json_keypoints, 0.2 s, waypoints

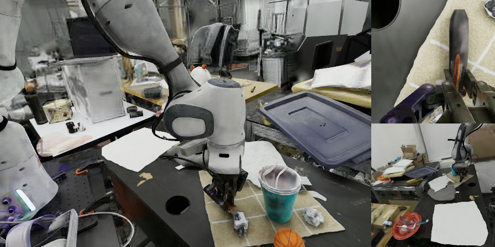R 476 -300 22, 0 0 -100, 100 4 0, 22. Camera 205 -639 480, 41 81 -43, 87 -49 -9
{"arm": {"points": [475.4, -299.8, 142.4, 455.1, -300.5, 22.3, 496.8, -299.1, 22.5]}}

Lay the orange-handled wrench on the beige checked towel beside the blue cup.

{"arm": {"points": [475.4, -299.8, 142.4, 448.1, -300.7, 22.3, 503.7, -298.8, 22.5]}}
